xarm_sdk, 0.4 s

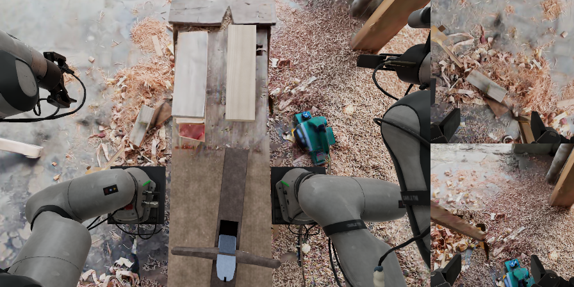R 350 -401 658, 50 -1 -87, -2 -100 0, 89. L 331 463 502, 8 6 -99, 99 8 9, 89. Camera 88 9 1175, 9 -1 -100, 0 -100 1
right.set_servo_cartesian([350.3, -401.0, 657.9, -180.0, -30.1, -1.3])
right.set_gripper_position(850)
left.set_servo_cartesian([331.3, 463.2, 501.6, 175.1, -3.0, 94.9])
left.set_gripper_position(850)

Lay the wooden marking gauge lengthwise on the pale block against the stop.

left.set_servo_cartesian([251.0, 514.7, 416.5, 176.7, -1.1, 118.3])
left.set_gripper_position(847)
